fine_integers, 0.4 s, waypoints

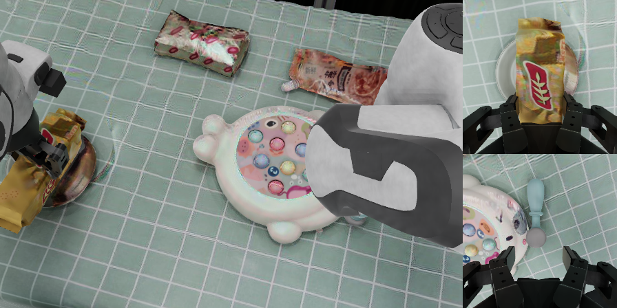R 434 -130 119, -3 -1 -100, -39 -92 2, 61. L 364 348 70, 0 0 -100, -13 -99 0, 50. Camera 95 -20 842, 42 11 -90, 26 -97 0
43379,-12966,11912,30664,-6201,-465,6109,36365,34781,7015,31317,-2098,55,5030

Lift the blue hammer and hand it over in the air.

43980,-12859,11368,30806,-6205,-89,6086,35835,34550,10105,31265,-2544,-46,5100
